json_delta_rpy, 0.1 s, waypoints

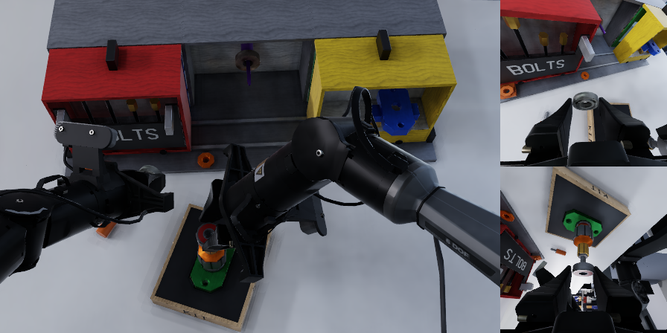R 235 67 144, -8 58 -81, -99 -14 -1, 32. L 321 161 115, 60 -41 -68, -29 -91 29, 38. Camera -9 17 755, 48 0 -88, 1 -100 0

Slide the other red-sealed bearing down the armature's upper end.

{"right": {"position": {"x": 0.9, "y": -0.8, "z": -10.8}, "rotation": {"roll": -0.2, "pitch": -0.1, "yaw": -0.4}, "grip": 0.25}, "left": {"position": {"x": -0.7, "y": 0.2, "z": -0.1}, "rotation": {"roll": -0.2, "pitch": 0.3, "yaw": 0.1}, "grip": 0.31}}
